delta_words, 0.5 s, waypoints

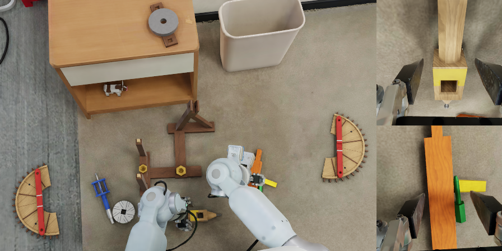R 225 1415 310, 43 89 15, 89 -40 -23, 56. L 14 1422 190, 33 95 2, -5 0 100, 60. Camera 1443, 0 94 34, 100 0 0

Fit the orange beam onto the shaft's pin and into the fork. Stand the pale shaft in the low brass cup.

R right 1 down 5 away 4 tipaway 0 close 40 L right 2 down 4 tipaway 0 close 40
